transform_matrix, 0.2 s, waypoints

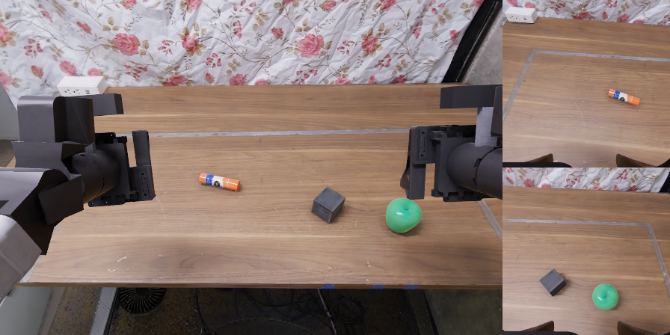R 348 -247 253, 80 1 -60, 2 -100 2, 73. L 356 239 239, 79 5 -61, 8 -100 2, 74. Camera 20 29 643, 68 1 -73, 0 -100 -1
right matrix: 0.604 0.022 0.796 0.348 0.028 -1.000 0.007 -0.247 0.796 0.018 -0.605 0.253; gripper: 0.073
left matrix: 0.609 0.075 0.790 0.356 0.063 -0.997 0.046 0.239 0.791 0.022 -0.612 0.239; gripper: 0.074

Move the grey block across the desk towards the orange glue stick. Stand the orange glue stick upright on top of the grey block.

right matrix: 0.644 0.088 0.760 0.360 0.077 -0.996 0.050 -0.235 0.761 0.027 -0.648 0.214
left matrix: 0.602 0.291 0.743 0.374 0.243 -0.954 0.177 0.217 0.760 0.074 -0.645 0.197
